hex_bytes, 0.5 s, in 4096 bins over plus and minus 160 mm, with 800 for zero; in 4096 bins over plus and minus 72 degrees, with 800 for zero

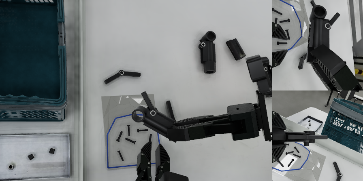R 266 732 132, -86 51 -9, 42 79 45, 30. L 238 800 100, 21 56 80, 97 -1 -24, 18. Camera 846, 23 93 28, 97 -24 0

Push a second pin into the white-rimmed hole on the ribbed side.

7E186282F8DF8329A7FFF8048018047FF800801D7A
